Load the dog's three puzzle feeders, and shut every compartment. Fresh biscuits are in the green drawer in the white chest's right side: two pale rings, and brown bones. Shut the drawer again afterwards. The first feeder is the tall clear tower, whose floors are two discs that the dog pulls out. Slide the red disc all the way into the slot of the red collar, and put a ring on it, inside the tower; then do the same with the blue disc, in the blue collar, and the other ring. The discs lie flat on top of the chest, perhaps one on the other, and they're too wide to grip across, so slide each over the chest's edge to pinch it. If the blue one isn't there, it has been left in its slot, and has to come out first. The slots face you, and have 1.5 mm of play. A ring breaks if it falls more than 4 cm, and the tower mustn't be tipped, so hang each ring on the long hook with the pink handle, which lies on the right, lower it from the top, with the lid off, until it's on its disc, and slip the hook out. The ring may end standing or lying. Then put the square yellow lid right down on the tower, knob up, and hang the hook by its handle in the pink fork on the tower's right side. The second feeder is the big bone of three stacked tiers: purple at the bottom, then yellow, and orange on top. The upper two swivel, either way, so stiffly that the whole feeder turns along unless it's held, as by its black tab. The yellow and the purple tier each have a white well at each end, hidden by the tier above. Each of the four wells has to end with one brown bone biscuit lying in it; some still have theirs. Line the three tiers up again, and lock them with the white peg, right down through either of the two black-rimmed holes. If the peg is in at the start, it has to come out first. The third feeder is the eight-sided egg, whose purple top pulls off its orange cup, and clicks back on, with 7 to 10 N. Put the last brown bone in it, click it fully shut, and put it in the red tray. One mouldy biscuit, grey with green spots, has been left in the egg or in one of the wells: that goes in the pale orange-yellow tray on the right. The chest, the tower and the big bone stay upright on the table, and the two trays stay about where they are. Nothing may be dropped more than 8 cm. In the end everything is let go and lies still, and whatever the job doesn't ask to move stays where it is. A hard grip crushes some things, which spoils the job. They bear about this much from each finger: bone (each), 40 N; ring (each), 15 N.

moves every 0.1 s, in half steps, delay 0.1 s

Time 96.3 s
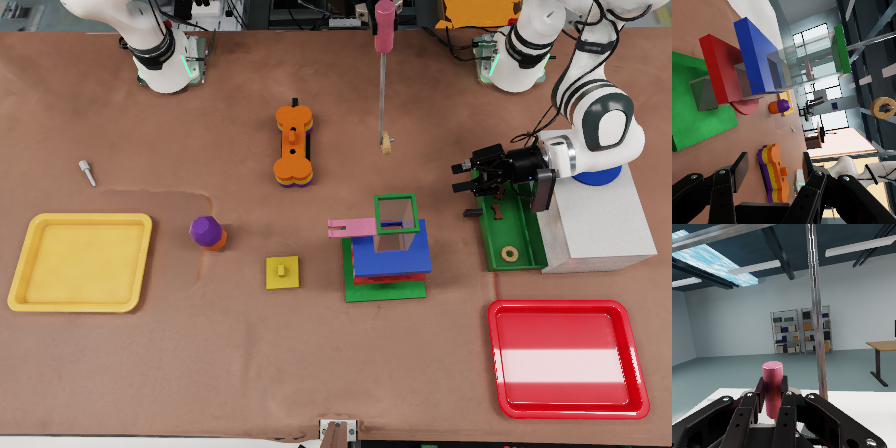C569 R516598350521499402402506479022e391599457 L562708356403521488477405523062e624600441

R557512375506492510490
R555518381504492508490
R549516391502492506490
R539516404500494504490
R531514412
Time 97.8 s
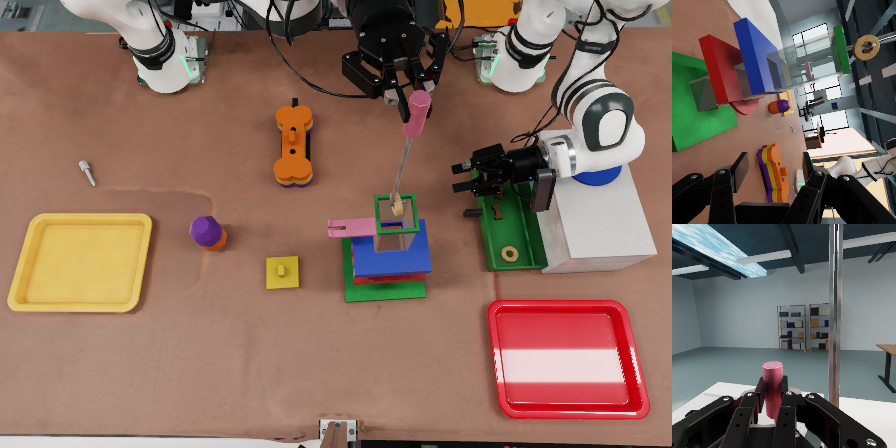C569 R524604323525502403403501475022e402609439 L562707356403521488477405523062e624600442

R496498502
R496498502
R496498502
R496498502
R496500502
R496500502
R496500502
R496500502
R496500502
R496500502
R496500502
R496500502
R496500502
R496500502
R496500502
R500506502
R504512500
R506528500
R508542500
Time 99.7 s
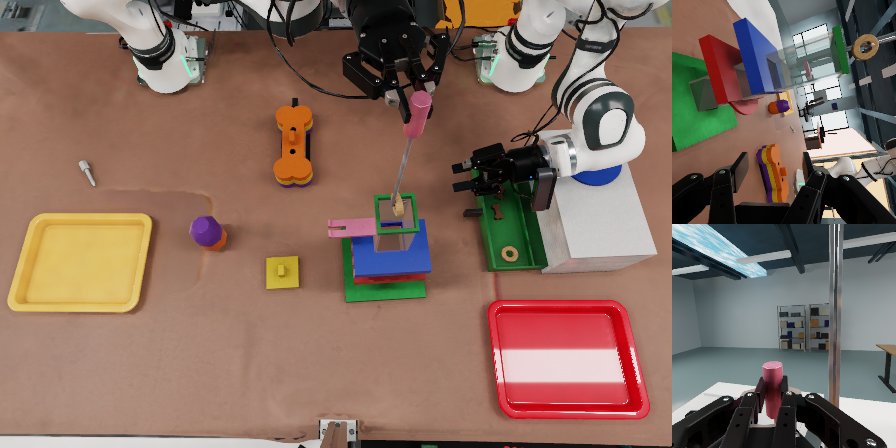C569 R524605323525502403403501475022e402609439 L562707356403521488477405523062e624600442

R508556500
R508564500
R508574500
R508578500
R508586500
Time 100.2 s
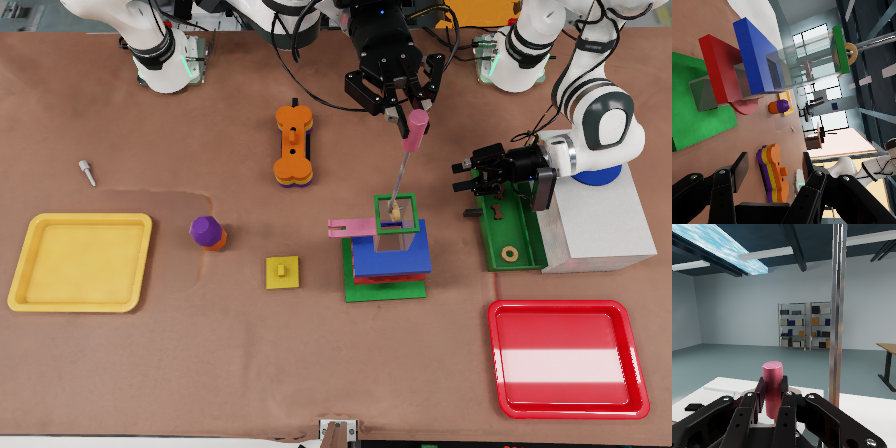C569 R525616323525503403403500475022e402610438 L562707356403521488477405523062e624600442

R508590500
R510598498
R512602498
R512574498
R514576500
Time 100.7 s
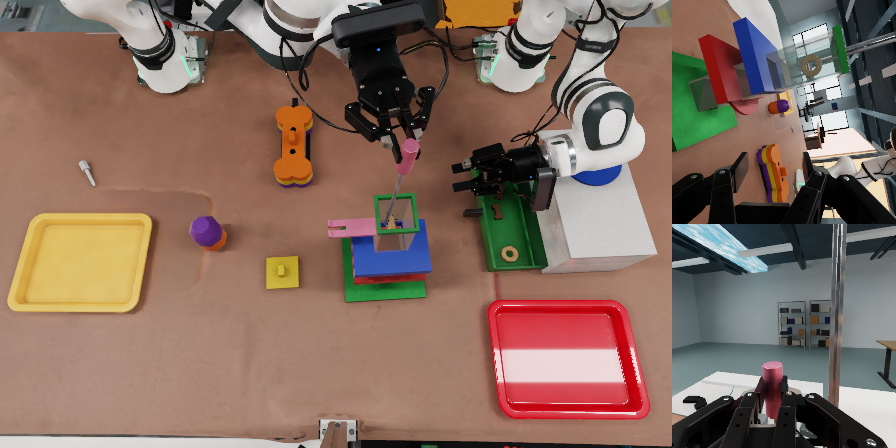C569 R525631323525503403403499475022e403610438 L562707356403521488477405523062e624600442

R514578500
R514560500
R514572500
R514578500
R514562500
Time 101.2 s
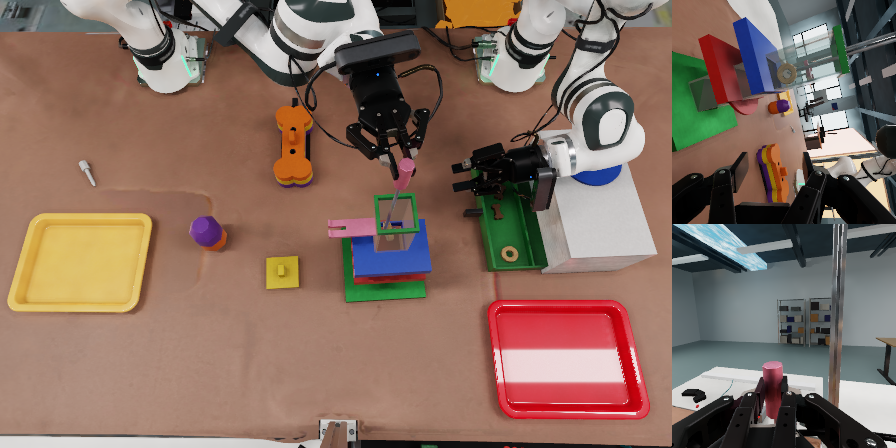C569 R525643323525503403403499475022e405612436 L562707356403521488477405523062e624600442

R514566500
R514562500
R514552500
R514550500
R516544500
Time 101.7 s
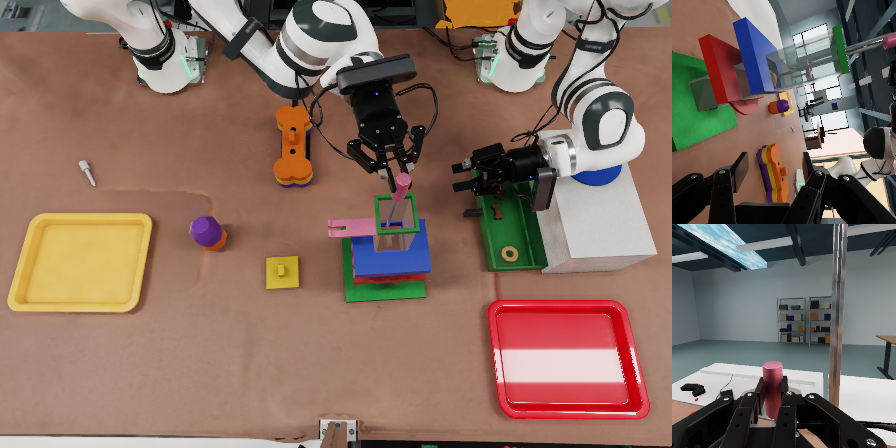C569 R526654323525503403403499475022e407615434 L562707356403521488477405523062e624600442

R516540500
R514532502
R514528502
R514526502
R514526502
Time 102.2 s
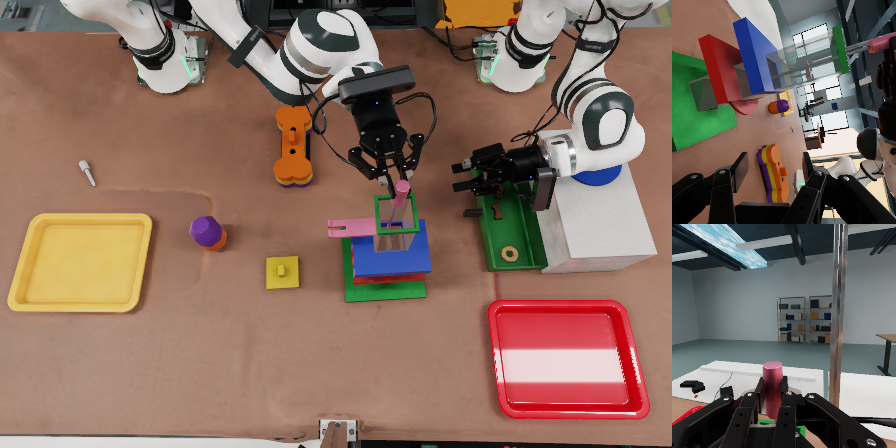C569 R526659323525503403403499475022e408616434 L562707356403521488477405523062e624600442

R514528500
R514530500
R514524500
R514518500
R512512502
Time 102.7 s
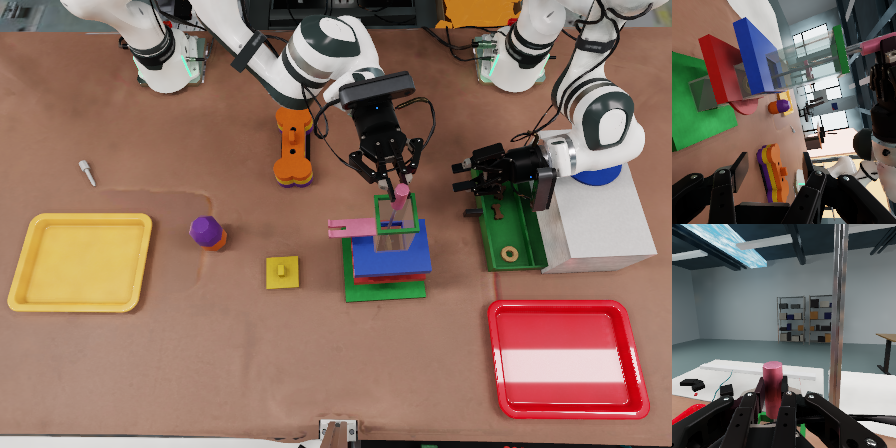C569 R526662323524504403403499475022e409617433 L562707356403521488477405523062e624600442

R512508502
R512508502
R512508502
R512508500
R508508500
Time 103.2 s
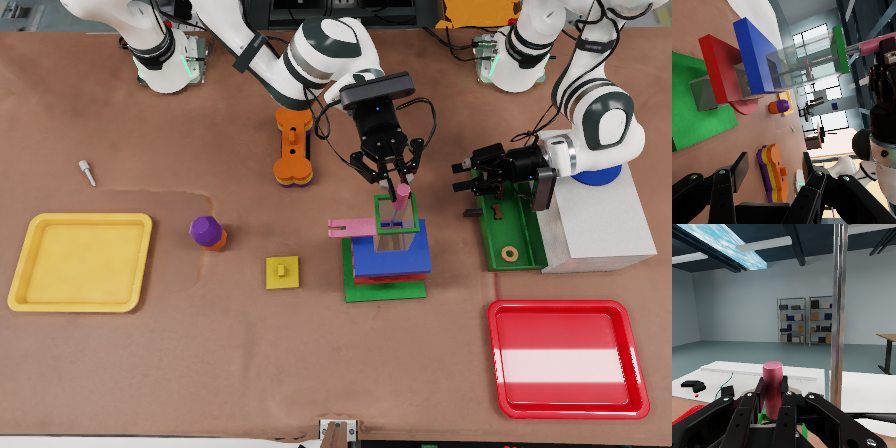C569 R527663324525502403403501475022e409617433 L562707356403521488477405523062e624600442

R506502498
R504498496
R504494496
R504496496
R504498496
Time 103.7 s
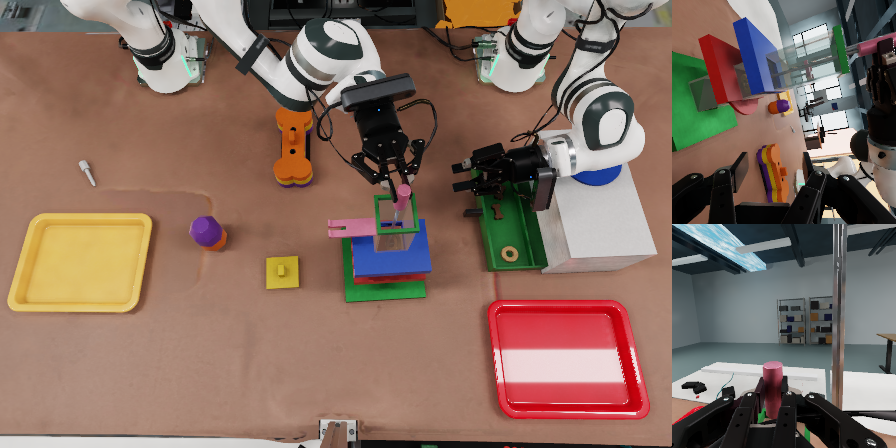C569 R528663324525502403403501475022e410618432 L562707356403521488477405523062e624600442

hold
hold
hold
hold
hold
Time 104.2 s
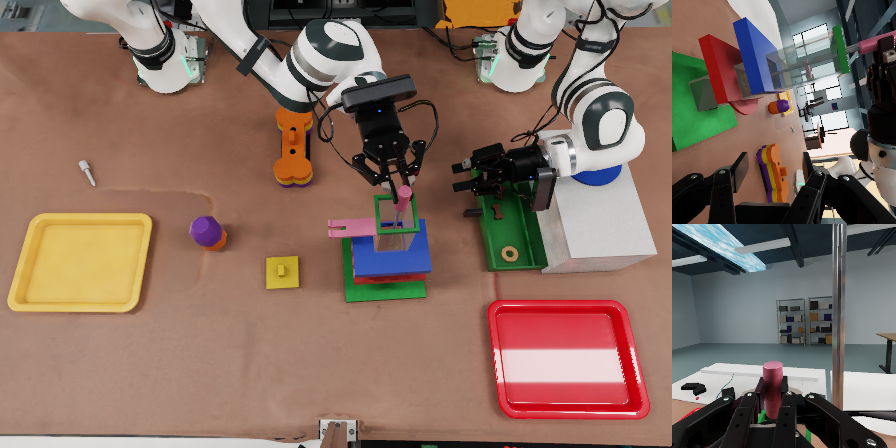C569 R528663323525502403403502476022e410618432 L562707356403521488477405523062e624600442

hold
R492500500
R482500496
R472502494
R464502492
R456502493
R452502497
R458500502
R464498508
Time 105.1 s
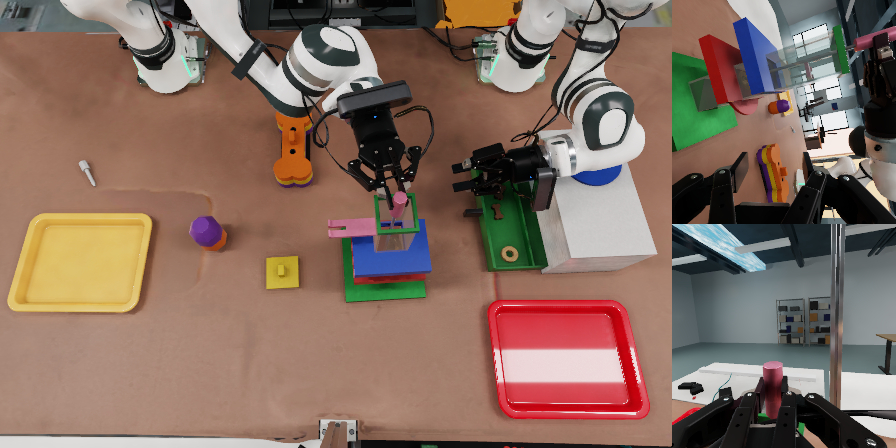C569 R525664320524502403403501476022e409618431 L562707356403521488477405523062e624600442

R468494512
R472492514
R472478514
R474466512
R478450510
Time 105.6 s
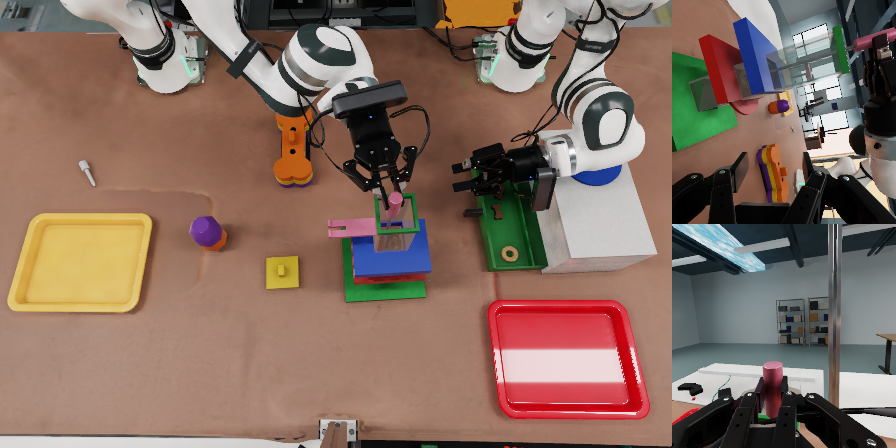C569 R523661321525501403403502475022e407616432 L562707356403521488477405523062e624600442

R484442510
R486422508
R488406508504502504490
R492384506506502506490
R496370504506502506490
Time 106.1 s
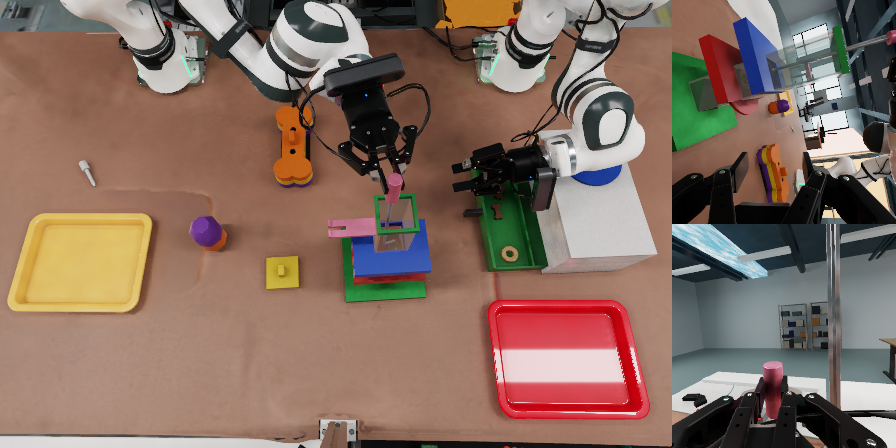C569 R522641322526499403403503474022e403611437 L562707356403521488477405523062e624600442

R500364502506502506490
R504364500506502504490
R506372498506502504490
R508378496506502504490
R508400494508502504490
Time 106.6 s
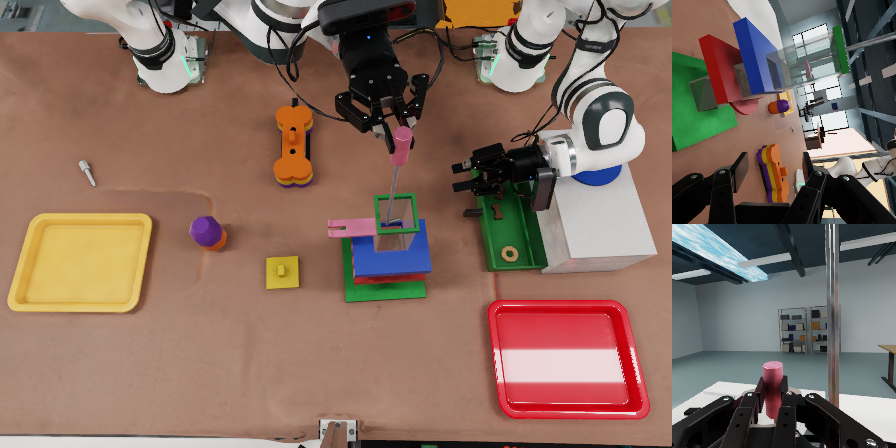C569 R522615323525498403403503474022e400608440 L562707356403521488477405523062e624600442

R508418494508502504490
R508456492508500506490
R508488492508500506490
R506512490508500504490
R506522488508500504490
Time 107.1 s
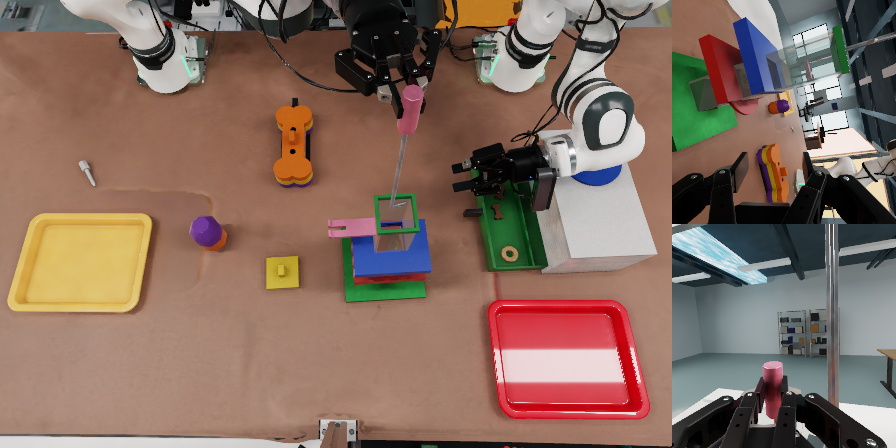C569 R522602323525498403403502475022e400608440 L562707356403521488477405523062e624600442

R506522490508500504490
R508522490508500504490
R508520492508500504490
R508514492506500502490
R508506494
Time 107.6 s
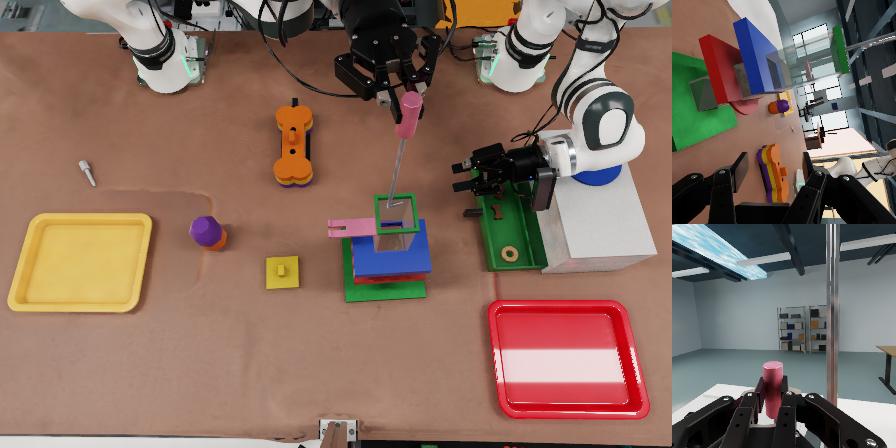C569 R522605323525502403403502475022e400608440 L562707356403521488477405523062e624600442

R506500494
R502498496
hold
hold
hold
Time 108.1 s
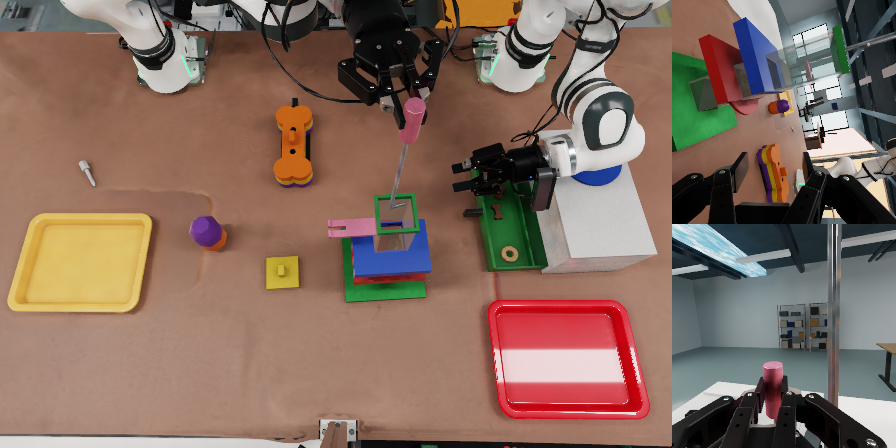C569 R523605322525502403403502475022e401609439 L562707356403521488477406523062e625599442

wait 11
L510502502502498496500
L520502504502498492500
L546502511504498484500
L568500519508500478500
L604494529512498468500
L630490538514496462500
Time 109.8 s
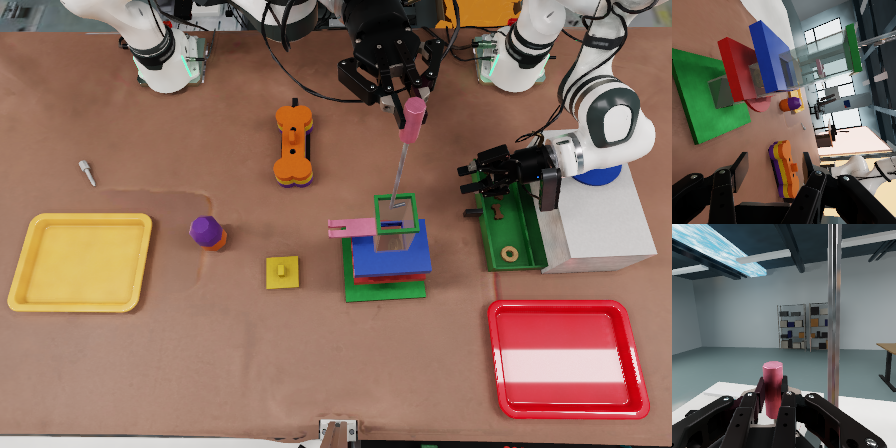C569 R523605322525502403403502475022e401609439 L573711357408537489461410520062e631598449

L657488548515494454525
L671486558515492450525
L677486562515492448525
L677488564513490446512
L673494562513490444500
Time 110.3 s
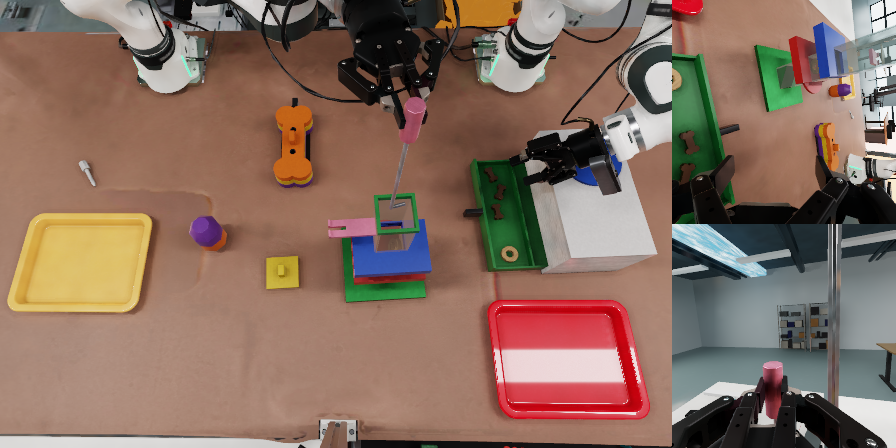C569 R523605322525502403403502475022e401609439 L605710363426567492433427512087e645596465

L671502560513490442500
L671508558515490440500
L673514558515490440500
L667516556515490440500
L661516556515490442500
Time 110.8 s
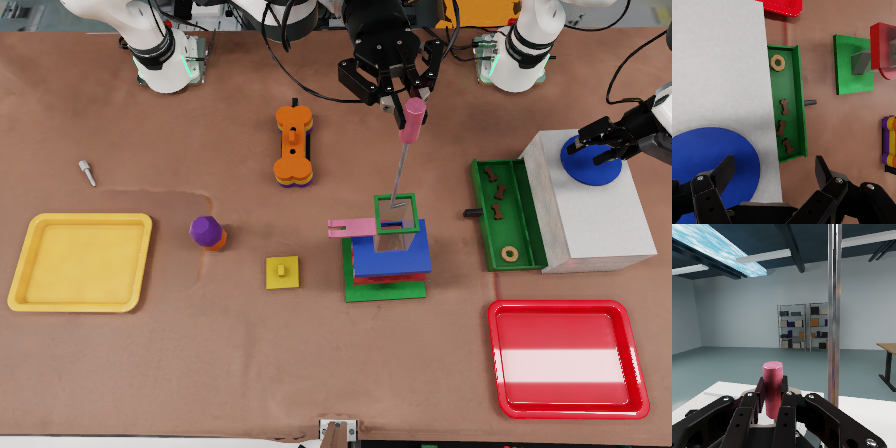C569 R523605322525502403403502475022e401609439 L641710371460591494408460503087e647596481

L633528550513492452500
L609540545512492460500
L564558533510494476500
L530572526508496486500
L508576518508498494500
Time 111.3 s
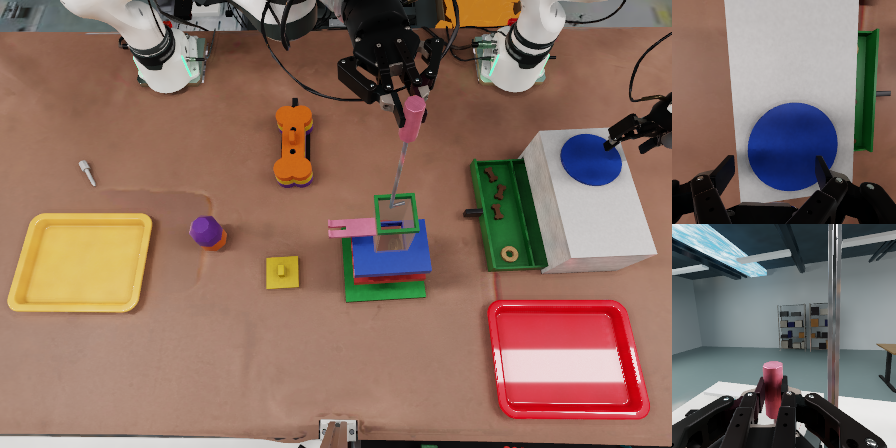C569 R523605322525502403403502475022e401609439 L661714377483598496402483499087e644596483

L504578514510500496500
L504570512510500496500
L506562510508500498500
L504546510508500500500
L500534510506500500500
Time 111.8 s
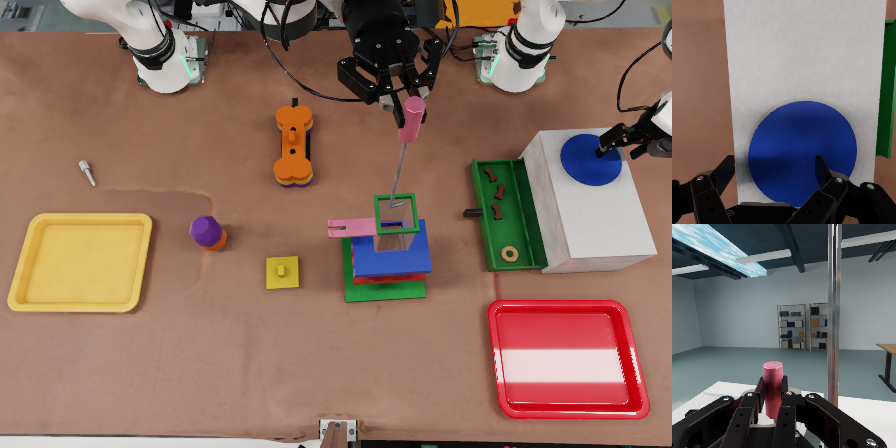C569 R523605322525502403403502475022e401609439 L662723377485599497401485497087e643595478

L498526510506502502500
L496522508
L496522510506502502500
L496522510506502502500
L496520508
L498516504
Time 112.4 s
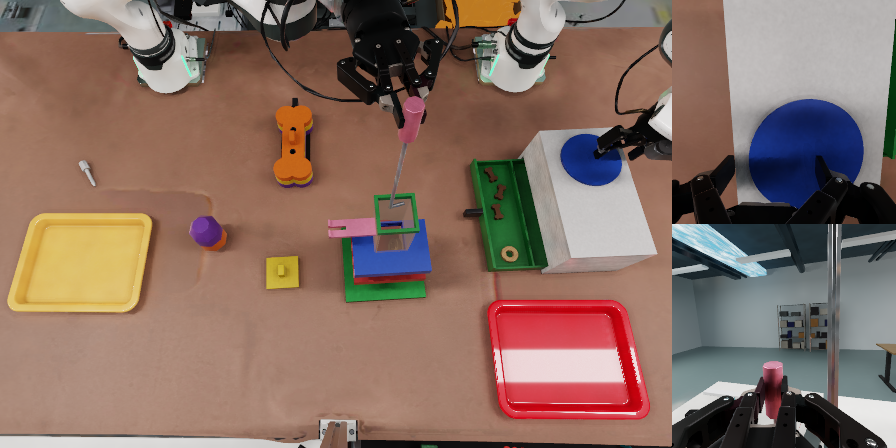C569 R523605322525502403403502475022e401609439 L662725379485599499401485498087e643595476

L498510500
hold
L500498496
L500494496
L500494496
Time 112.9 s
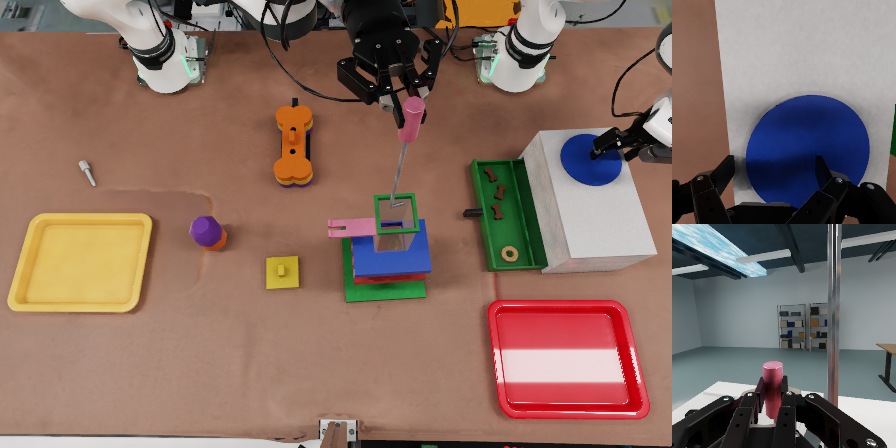C569 R523605322525502403403502475022e401609439 L662727379485599500401485498087e644595475

L500494496
L500494496
L500496498
hold
hold
hold
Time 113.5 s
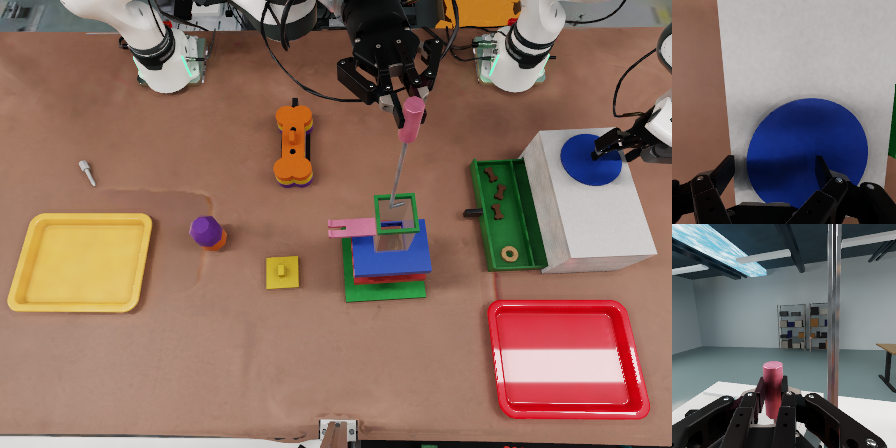C569 R523605322525502403403502475022e401609439 L661726378485599500401485498087e643595475

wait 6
L492500502
L486500502500498500500
L478500502
L472500502
L466502502
L460502502
L456502505
L454502505
